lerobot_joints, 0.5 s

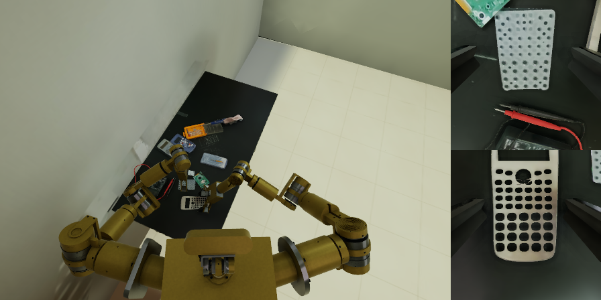R joints -48 94 47 -70 40 79 -30, 331 108 9, 1 50 -86, 100 -2 0, 81. L joints 29 93 -41 -66 -43 110 29, 444 181 21, 0 -1 -100, -100 5 0, 90. Camera -113 -6 1324, 51 -2 -86, -3 -100 1
{"right_j1.pos": -47.7, "right_j2.pos": 93.8, "right_j3.pos": 46.9, "right_j4.pos": -70.4, "right_j5.pos": 40.2, "right_j6.pos": 78.9, "right_j7.pos": -29.8, "right_grip.pos": 89, "left_j1.pos": 29.2, "left_j2.pos": 92.8, "left_j3.pos": -40.6, "left_j4.pos": -65.8, "left_j5.pos": -43.1, "left_j6.pos": 110.4, "left_j7.pos": 28.7, "left_grip.pos": 99}

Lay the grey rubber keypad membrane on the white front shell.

{"right_j1.pos": -47.7, "right_j2.pos": 93.8, "right_j3.pos": 46.8, "right_j4.pos": -70.4, "right_j5.pos": 40.3, "right_j6.pos": 78.9, "right_j7.pos": -29.8, "right_grip.pos": 90, "left_j1.pos": 30.0, "left_j2.pos": 92.6, "left_j3.pos": -39.9, "left_j4.pos": -64.3, "left_j5.pos": -42.6, "left_j6.pos": 109.2, "left_j7.pos": 29.4, "left_grip.pos": 84}
